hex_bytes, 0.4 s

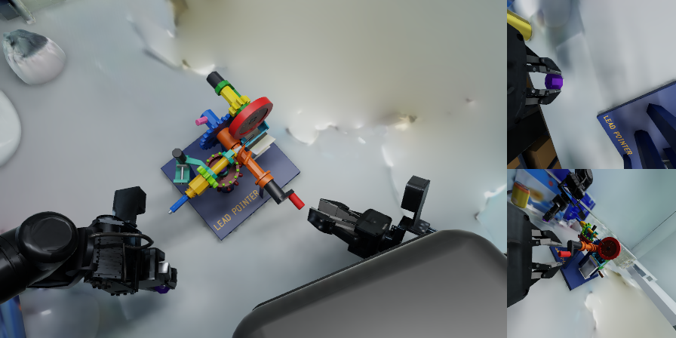R 124 771 115, -83 34 45, 54 69 48, 36. L -174 818 -11, 21 95 -23, 98 -18 13, 31. Camera 907, 0 97 25, 100 0 0

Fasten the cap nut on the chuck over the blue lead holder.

800800800800800800AAD83B6E58C38A25CA577F0C
